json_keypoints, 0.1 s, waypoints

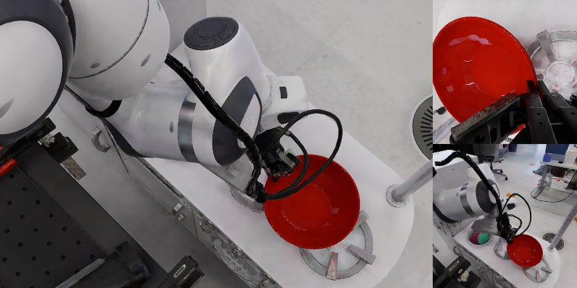R 585 -71 101, 4 -39 -92, -9 92 -39, 6. Camera 322 -206 1036, 23 24 -94, 72 -69 0
{"arm": {"points": [579.4, -24.6, 211.5, 585.7, -82.9, 106.0, 583.4, -59.4, 96.1]}}

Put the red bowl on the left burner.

{"arm": {"points": [572.4, 48.8, 211.7, 576.1, -6.7, 104.9, 574.6, 11.7, 97.2]}}
